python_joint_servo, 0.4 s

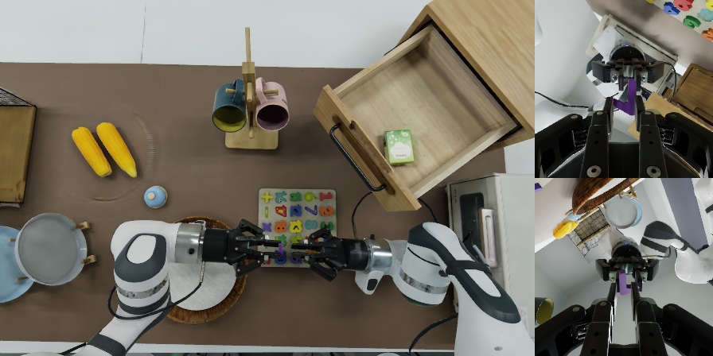R joints 20 11 -16 -148 103 84 53, 412 -86 151, 8 99 13, -87 0 50, 19. L joints -7 6 -20 -136 -99 110 -69, 416 -33 173, -8 -99 -13, 87 0 -50, 25. Camera 481 -15 859, 15 0 -99, 1 -100 0
right.servo_j([0.356, 0.198, -0.288, -2.579, 1.806, 1.462, 0.928])
right.gripper.move(0.019)
left.servo_j([-0.118, 0.103, -0.346, -2.376, -1.728, 1.917, -1.202])
left.gripper.move(0.025)

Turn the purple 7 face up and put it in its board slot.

right.servo_j([0.372, 0.205, -0.247, -2.573, 1.858, 1.488, 0.922])
right.gripper.move(0.018)
left.servo_j([-0.118, 0.099, -0.346, -2.377, -1.724, 1.919, -1.205])
left.gripper.move(0.000)
